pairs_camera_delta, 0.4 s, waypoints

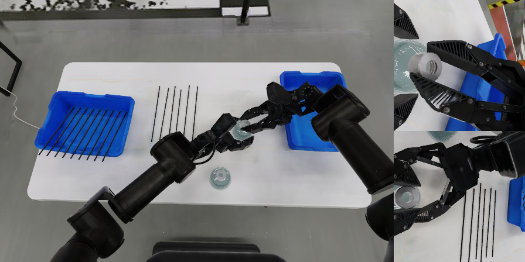R 167 -24 849, -69 29 66, -2 -92 39, 34. L 181 -8 905, 74 -25 62, 54 76 -35, 80. Camera 856, -3 -39 -92

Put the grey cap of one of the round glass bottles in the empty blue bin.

R: position x=+0 y=-3 z=-4 rotation rx=-0.7 ry=-4.0 rz=-10.3 grip=-13 | L: rotation rx=-0.1 ry=-0.1 rz=+0.0 grip=-20
